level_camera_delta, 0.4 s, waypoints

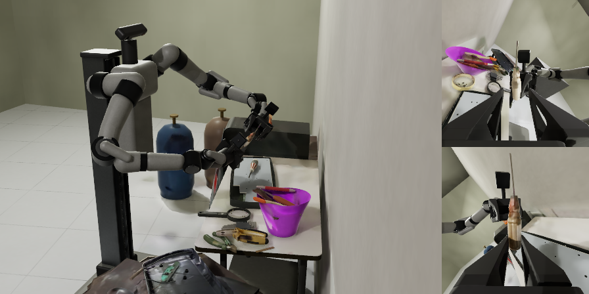R 81 622 1712, 61 -9 79, 66 61 -44, 21. L 118 586 1744, -33 14 -93, -79 -57 20, 46. Camera 833, 0 34 94, 100 0 0

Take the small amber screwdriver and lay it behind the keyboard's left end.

R500500500500500500479 L488505470496503505501
